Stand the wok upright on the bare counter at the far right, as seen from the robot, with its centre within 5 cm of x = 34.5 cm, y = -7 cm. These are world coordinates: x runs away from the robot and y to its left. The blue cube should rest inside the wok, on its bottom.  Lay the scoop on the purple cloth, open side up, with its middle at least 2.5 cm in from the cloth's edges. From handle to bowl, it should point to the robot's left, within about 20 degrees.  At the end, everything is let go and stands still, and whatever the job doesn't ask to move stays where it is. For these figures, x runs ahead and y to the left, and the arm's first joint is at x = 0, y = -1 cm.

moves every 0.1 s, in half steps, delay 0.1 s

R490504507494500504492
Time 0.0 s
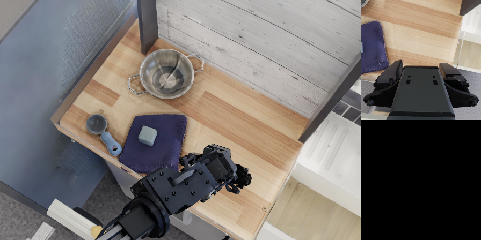C569 R513664290523592533407510534056

R481508511489502509492
R458516527483500511495
R439524539479500516500
R420530552477498518500
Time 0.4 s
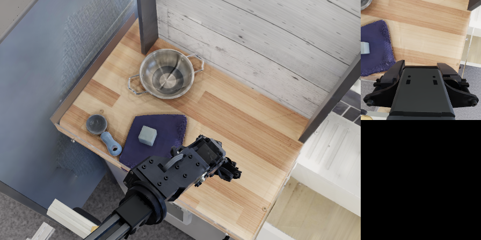C569 R508666293519595527407508537049

R412534557475498518500
R414534556473496518500
R423532550475498516500
R443532536479500514500
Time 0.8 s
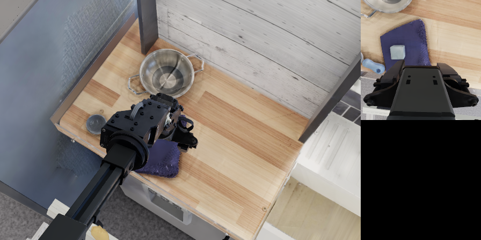C569 R491671304506599512407502537049

R456532525481500511500
R475528514487504509500
R488524505492502505500
R496514498
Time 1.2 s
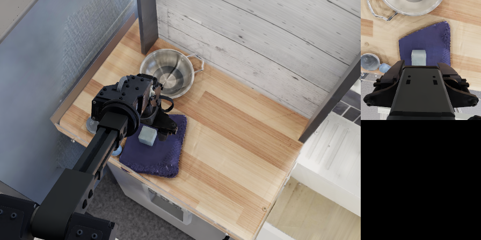C569 R484676309501600502406500535049

R496506498
R498502500
hold
hold
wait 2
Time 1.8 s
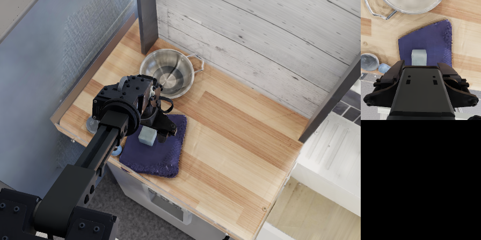C569 R484677308501600501407500536049

hold
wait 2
R498514500
R498526500
R498538498
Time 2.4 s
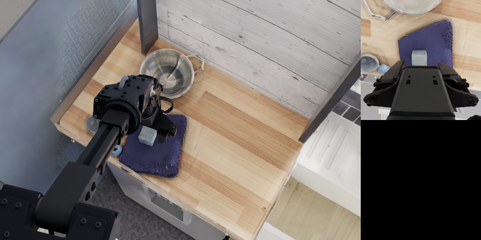C569 R484679309500600501407500536049

R496544498
R496534498
R496524494
R498512496500500502460
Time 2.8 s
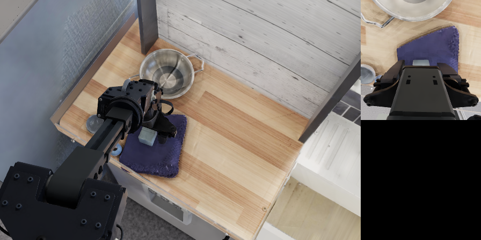C569 R484685310501600502407500536049

R498506496500500502460
R500502498500500500465
R502502496500500500478
R502502498500500500478
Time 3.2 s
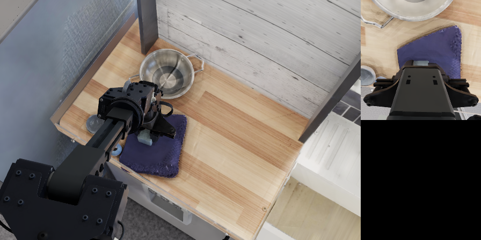C569 R483686310500600502407499537024

R500502498500500500478
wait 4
R500488498
R502476498
R505450512
R510424527
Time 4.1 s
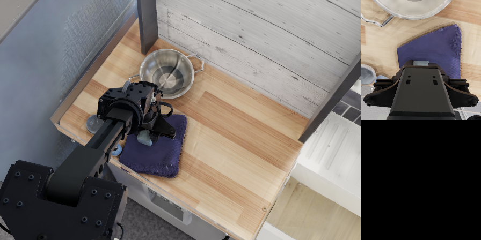C569 R483685309499600500407499537024

R521438567
R529458594506498498490
R529484600
R531500592
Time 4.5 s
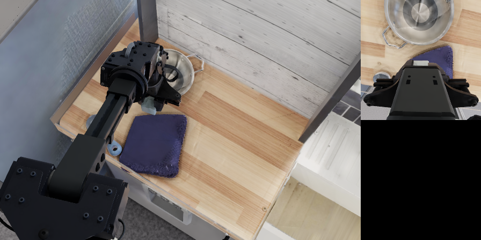C569 R486674323499600502407498537024

R526508574498498498490
R522512557
R512514531
R509514511
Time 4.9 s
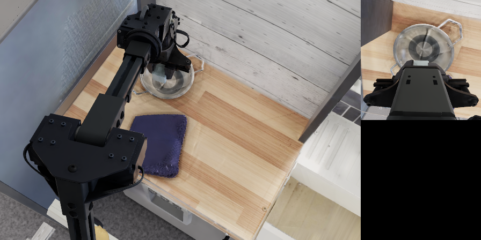C569 R489677336499600502407498536024

R506506502
R506498502
R506494502
R506496502
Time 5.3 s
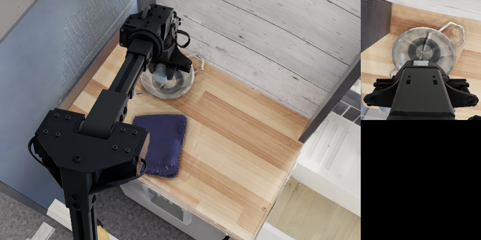C569 R490678337499600500407499536024

R506496502
R506496502
R504496502
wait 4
R500508500
R500518500
R500532498
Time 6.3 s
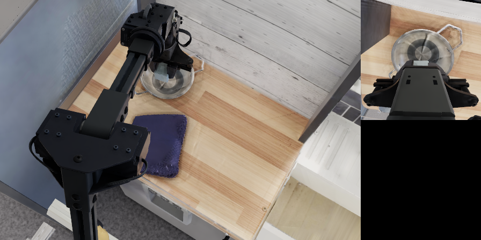C569 R490678337499600501407499536024

R500540500500500498490
R500536498
R498530498
R498522496
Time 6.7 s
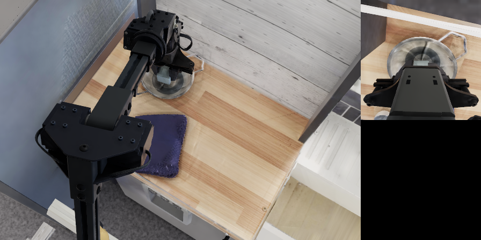C569 R491684339500600502407499536024

R498516496
R498508498500500500520
R498506498500500500520
R498504498500500500516
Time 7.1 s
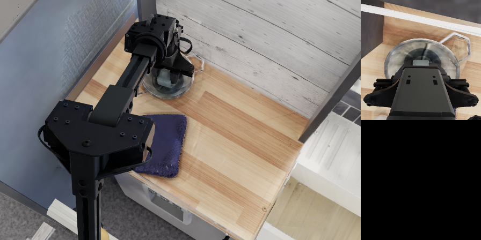C569 R491686338500600502407500536033

R498504496
R498504496
R498504498
hold
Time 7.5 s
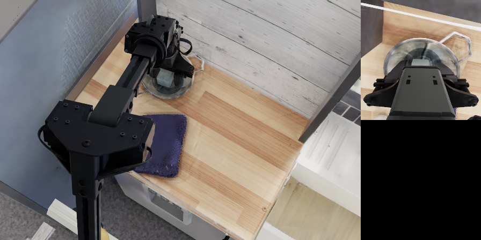C569 R491686338500600502407500536041

hold
R498490498
R498476500
R496444498500496500507
R492416495502492500507
R458424475504482500500
R424454451502474500500
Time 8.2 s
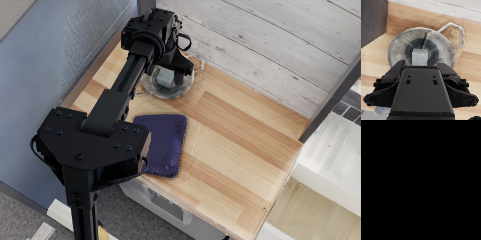C569 R490678336500600501406500534047

R405476437500466500500
R399488433502460502500
R409490438504462502500
R416492444502464502500
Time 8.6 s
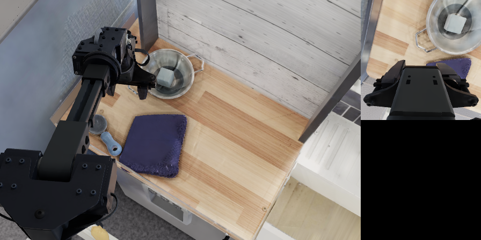C569 R473675324500600500401500511048

R435506459502468502500
R454520473502474502500
R475522486500484502500
R488518495500492502500
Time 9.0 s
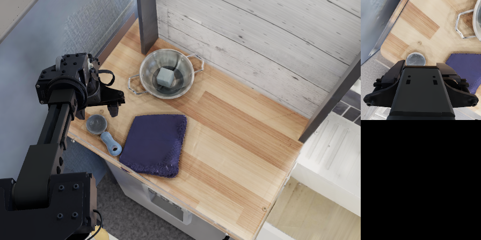C569 R463677316500600501400500490048

R496508500
R496502498
R494500498
R496500498
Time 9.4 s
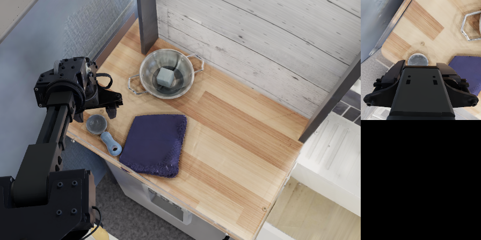C569 R462679316500600502401500488048

R494500498
R494500498
R496500500
hold
hold
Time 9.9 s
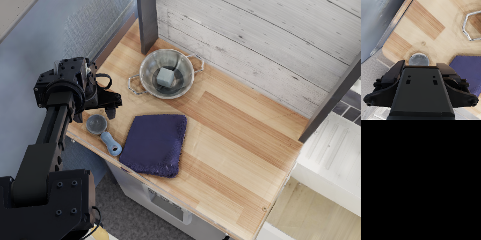C569 R462679316500600502401500488048

hold
R496512500
R492526501
R494540498
R498546496
R500536496
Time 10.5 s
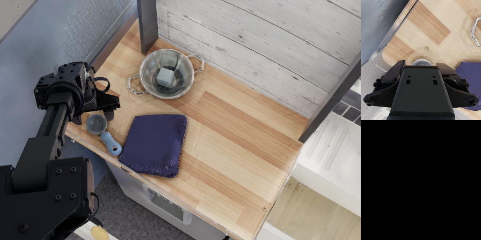C569 R460684317499600503401500487048

R500524496
R500510498500502500460
R500504498500502500460
R500502500500502500467
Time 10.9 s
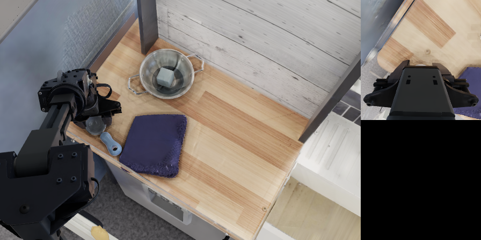C569 R460688316499600502401500487035

R500502500500502500467
R500500498500502500467
hold
hold
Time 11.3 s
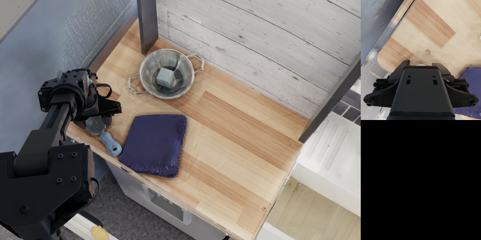C569 R460688316499600502401500487035

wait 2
R502488500
R504476500
R522452492500494500490
R539428491502488500490
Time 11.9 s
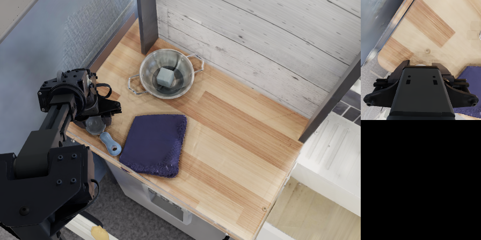C569 R460686316499600502401500486035

R567444487502474500490
R593472481502464500490
R585496478500466500490
R569506481500470500490
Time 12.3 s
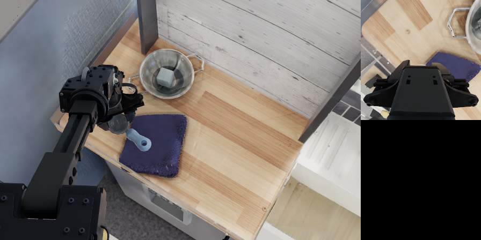C569 R473679313500600502407501463035

R537510491500482500490
R518512497
R506506500
R506504498
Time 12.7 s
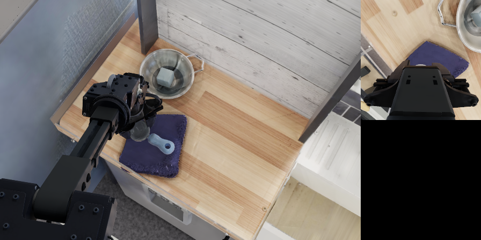C569 R480681311500600502412501453035

R506500500
R506498502
R504498502
R504500500
hold
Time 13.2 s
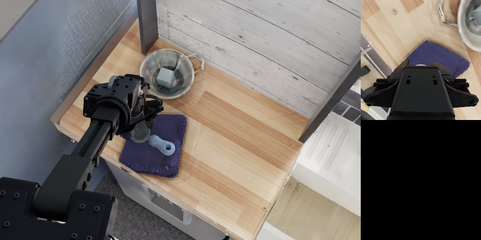C569 R480681310500600502412501453035

hold
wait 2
R500508500
R500518500
R500524500
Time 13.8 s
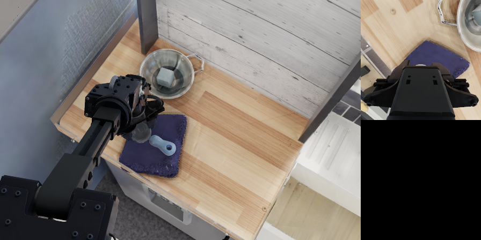C569 R480682311500600502412501453035

R502526498
R500520498
R500514498
R500508498498500498517
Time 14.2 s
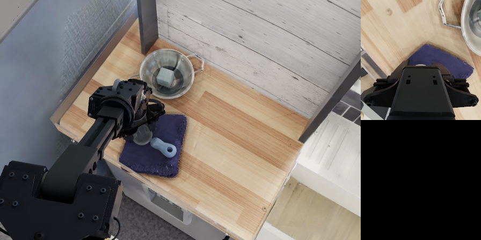C569 R480686311500600502412501453035

R500504498498500498517
R500502498500498500514
hold
hold
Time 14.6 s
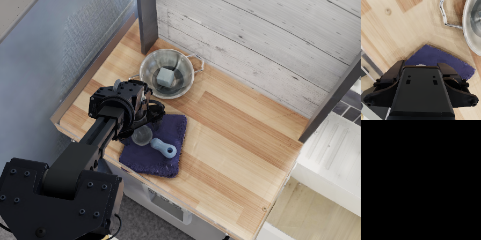C569 R480686311500600502412500453050

hold
R500488500
R500476500
R502456504502490498500
R507436508504482496500
R517440519511452487477
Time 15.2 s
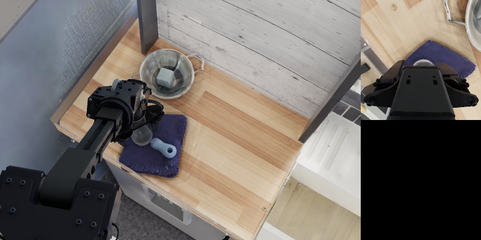C569 R480683309499600499414499450050

R527448534519424483477
R535468542523414484486
R542482547525410486500
R541496545525422490500
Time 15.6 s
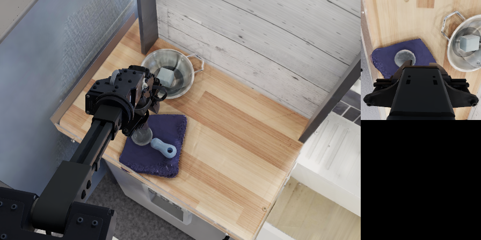C569 R486676316506599513457514411027

R535506544524434496500
R522516526512462499500
R511516513504490500500
R503506508
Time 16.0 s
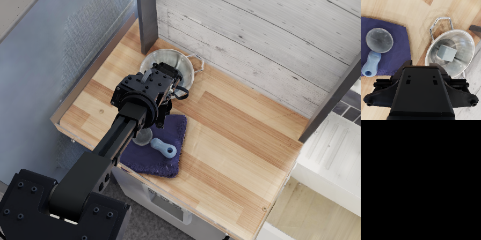C569 R491677323501596527496527404027

R500502504
R502496506
R500498504
R500498504
R500498504
R500498504
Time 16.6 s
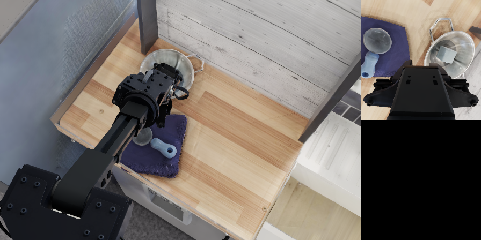C569 R491678323501596527497527404027

hold
hold
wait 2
R500512504
R500524506
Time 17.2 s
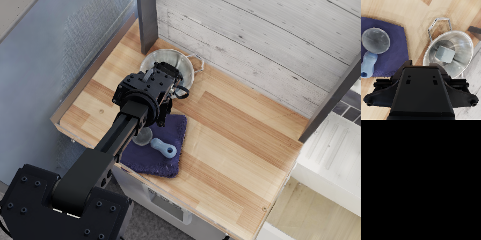C569 R492678324501596528497528404027

R503536510
R501542512500500502500
R501532508
R500520504
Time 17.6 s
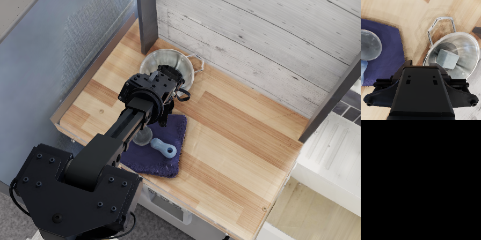C569 R492685326500596528497528404027

R500508504500500500474
R500502502500500500474
R500500500500500500486
R498504496
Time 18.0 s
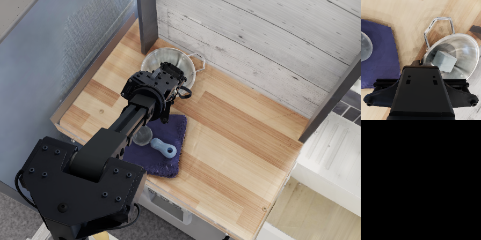C569 R493685328501595530496530405006

R498502496
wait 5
R496486502
R494474502
R517454487
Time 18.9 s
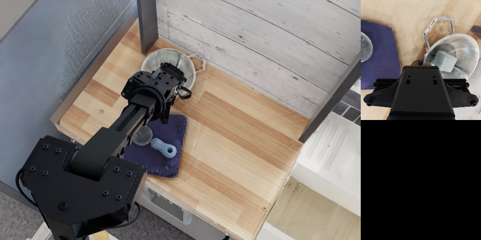C569 R493685328500596529495529405006

R540436473
R569452455
R590476439
R595490431
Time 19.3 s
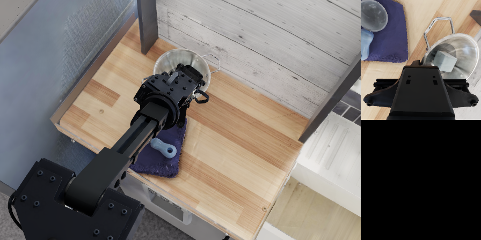C569 R502677321501596530499530404006

R591494431
R586494436
R584494438
R569500451
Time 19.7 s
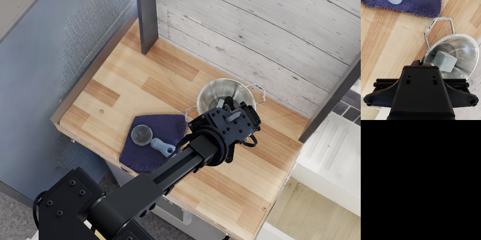C569 R519677307501596528498528404006

R555510460
R531516480
R511516491
R504508500
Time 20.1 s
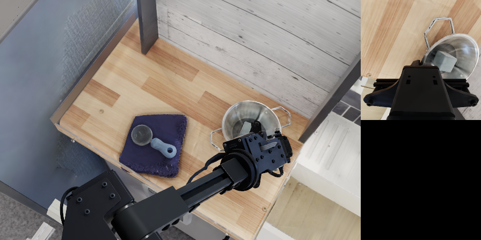C569 R528680300500596528496528404006

hold
hold
hold
hold
R502508500
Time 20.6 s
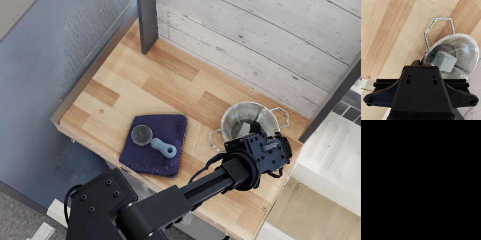C569 R528681300499596528497528404006

R502518500502500498496
R502524500
R498526500
R498520500
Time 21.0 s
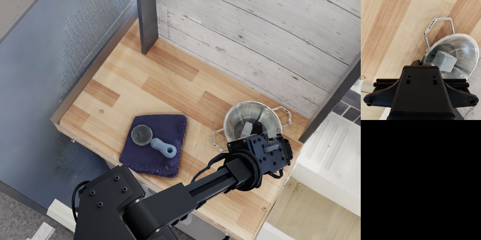C569 R529683301502595530497530405006

R500514498
R498508498500500500524
R498504500500502500524
R498502498500500500517
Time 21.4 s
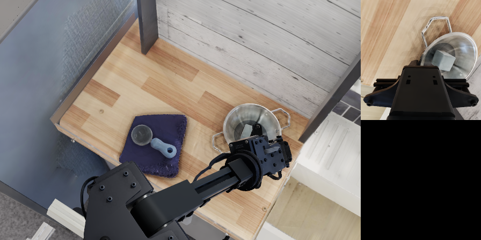C569 R529685301502595530497530405018

hold
hold
hold
hold
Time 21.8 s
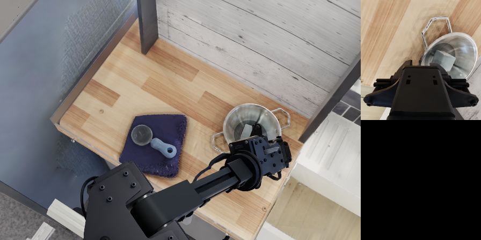C569 R529685301502595530497530405028

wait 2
R500490496
R500480494
R499456486500500500529
R499432480500500500529
R501432480500500498517
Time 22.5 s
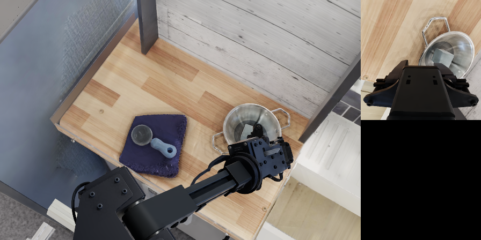C569 R529681299501595530496530405046

R503440484
R501458488
R501470492
R502482496
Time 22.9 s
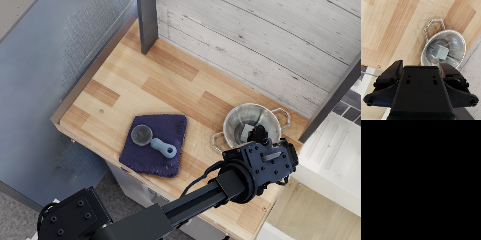C569 R528672296500595530496530405055

R502490498
R502492498
R500492498
R502492498
R502492498
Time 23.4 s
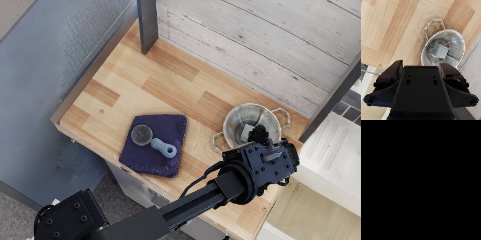C569 R528672295501595530496530405055

R500494500
hold
hold
hold
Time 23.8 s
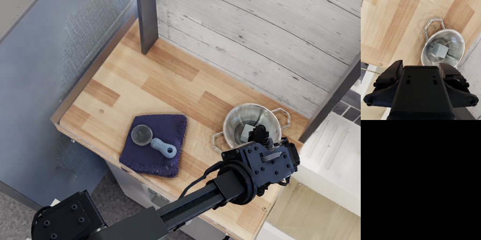C569 R528671295501596529496529405055

hold
hold
hold
hold
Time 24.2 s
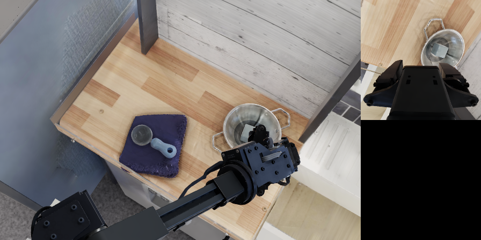C569 R528671295501596529496529405055

hold
hold
hold
hold
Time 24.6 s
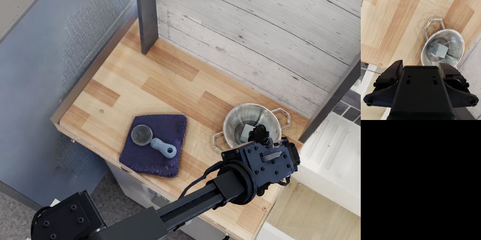C569 R528671295501596529496529405055

hold
hold
hold
hold
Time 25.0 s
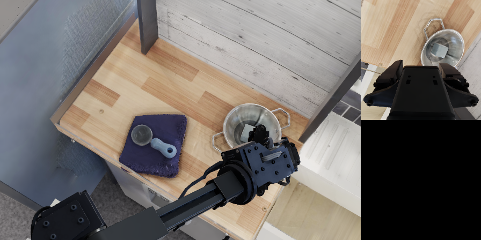C569 R528671295501596529496529405055

done
